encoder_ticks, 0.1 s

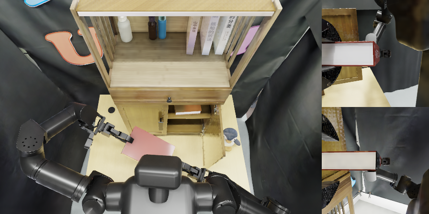R joints 36 -59 22 -119 78 -19 -56, 177 -76 355, 36 87 34, -13 -31 94, 71. L joints 48 118 34 -104 -57 -64 51, 271 159 448, -35 -87 -35, 12 32 -94, 38. Camera -19 -11 1423, 45 1 -89, 1 -100 -1
2458,1378,2298,694,2939,1826,1412,71,2594,3390,2434,867,1396,1320,2623,38

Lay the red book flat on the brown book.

2426,1406,2315,673,2935,1815,1465,64,2595,3389,2436,867,1396,1319,2622,0
